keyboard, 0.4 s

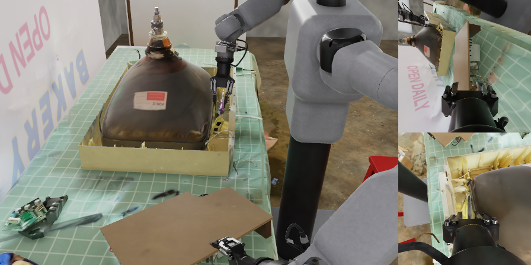R 76 710 1311, -9 94 -33, -97 -1 24, 30. L 35 703 599, -45 53 72, 28 85 -46, 57. Camera 843, 0 53 85, 100 0 0

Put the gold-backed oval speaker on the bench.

R> a2 f21 s7 x1 L> x1
